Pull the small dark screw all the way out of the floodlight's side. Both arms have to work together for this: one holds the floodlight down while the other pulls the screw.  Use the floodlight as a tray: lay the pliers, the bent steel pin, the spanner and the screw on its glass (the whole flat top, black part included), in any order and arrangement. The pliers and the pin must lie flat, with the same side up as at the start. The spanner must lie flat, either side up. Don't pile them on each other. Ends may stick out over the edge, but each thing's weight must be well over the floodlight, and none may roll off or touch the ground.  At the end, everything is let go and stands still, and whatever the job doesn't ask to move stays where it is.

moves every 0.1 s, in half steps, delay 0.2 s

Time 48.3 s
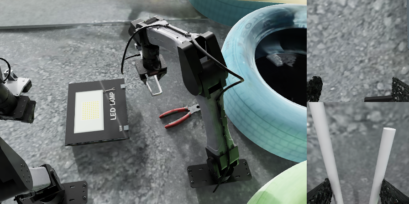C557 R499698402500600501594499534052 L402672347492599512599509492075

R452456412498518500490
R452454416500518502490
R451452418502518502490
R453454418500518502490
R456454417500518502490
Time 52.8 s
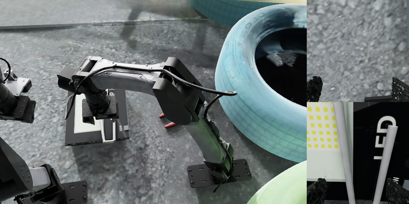C557 R461693356499600502599501515065 L402672347492599512599509492075

R589402529518498501500 L519502505500504500500
R602418537518498499500 L527504506500506500500
R611436541519498495500 L551508510498510498500
R609442542519496495500 L571514512498514498500
R605444540519494495500 L583516516498516498500
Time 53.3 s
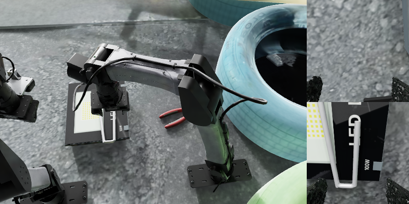C557 R471680358497600507599502513065 L405673348492599512599509489075

R603442539521494497500 L585518516498514498500
R604442537521494497500 L582516518500512498500
R604444537521494497500 L582516520500510498500
R579456528517494494500 L555514514
R579458526517494494500 L554518516498504498500
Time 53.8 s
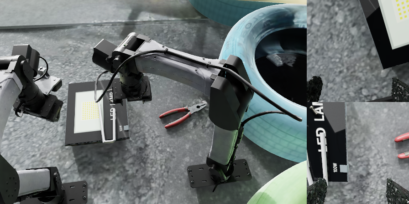C557 R487673364496599515599502513065 L422675351497599512596507472075

R585458527515492494500 L562522519498508500500
R601454531517494494500 L581524524496514497500
R583454526517496496500 L560520521498508500500
R582456520517494494500 L557516523500506498500
R586458521515492494500 L567512526502508498500
